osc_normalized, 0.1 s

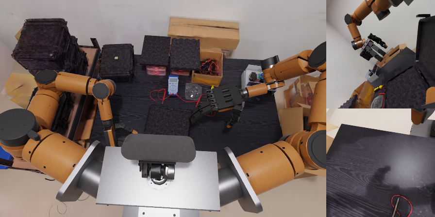R 253 -278 243, -38 -17 -91, -41 -85 33, 150, tips -93 -47 167, -183 -206 117, -159 -230 114, -37 -90 43, -19 -109 36. L 124 138 226, 30 -89 -34, -95 -30 -6, 84, tips -96 67 155, -126 153 152, -103 174 150, -37 91 41, -19 109 34. Camera -141 -19 1194, 42 3 -91, 5 -100 -1

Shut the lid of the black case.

[0.000, 0.000, 0.000, 0.000, 0.000, 0.000, -1.00, 0.000, 0.000, 0.000, 0.000, 0.000, 0.000, 0.000, 0.000, 0.000, 0.000, 0.000, 0.000, 0.000, 0.000, 0.000, 0.026, -0.002, 0.026, 0.000, 0.000, 0.000, -0.09, 0.000, 0.000, 0.000, 0.000, 0.000, 0.000, 0.000, 0.000, 0.000, 0.000, 0.000, 0.000, 0.000, 0.000, 0.000]
